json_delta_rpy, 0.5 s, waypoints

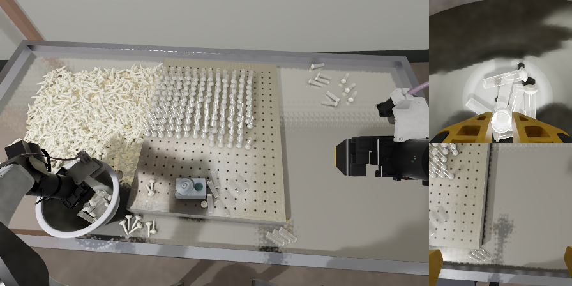R 273 -278 319, 49 0 -87, -1 -100 -1, 94. L 313 384 42, 19 -15 -97, -64 -77 0, 14. Camera 103 18 701, 47 -2 -88, -4 -100 0

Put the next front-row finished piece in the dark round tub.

{"right": {"position": {"x": 0.1, "y": 0.0, "z": 0.2}, "rotation": {"roll": 0.0, "pitch": -0.1, "yaw": 0.0}}, "left": {"position": {"x": -11.0, "y": -3.0, "z": -6.9}, "rotation": {"roll": -1.2, "pitch": 0.8, "yaw": -0.5}, "grip": 0.00}}
